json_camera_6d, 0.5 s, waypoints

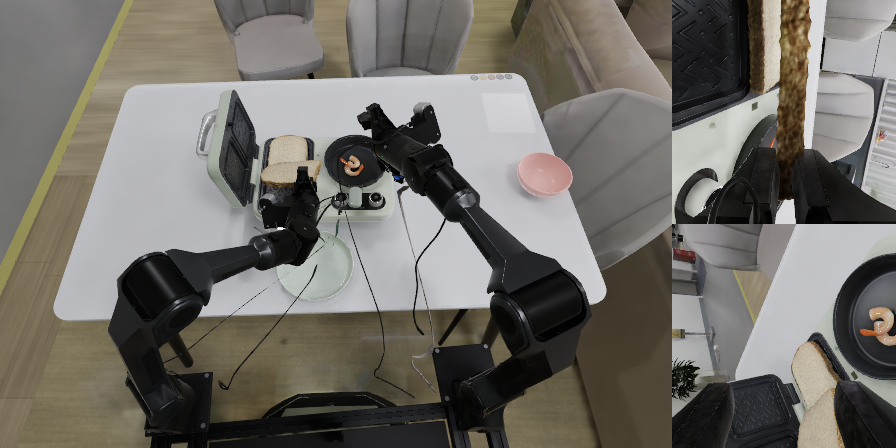R 69 -182 810, -34 -44 83, 39 74 55, 52. L -62 -84 900, 2 -53 85, -3 -85 -53, 6. Camera 884, -2 -51 -86
{"right": {"position": [0.069, -0.182, 0.810], "rotation": [0.855, -0.513, 0.077, 0.392, 0.737, 0.550], "gripper": 0.052}, "left": {"position": [-0.062, -0.084, 0.900], "rotation": [-0.999, 0.014, 0.035, -0.031, -0.845, -0.533], "gripper": 0.006}}

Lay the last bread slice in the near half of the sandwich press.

{"right": {"position": [0.069, -0.182, 0.811], "rotation": [0.855, -0.513, 0.078, 0.393, 0.737, 0.549], "gripper": 0.053}, "left": {"position": [-0.062, -0.064, 0.933], "rotation": [-1.000, -0.004, -0.015, 0.011, -0.873, -0.488], "gripper": 0.030}}
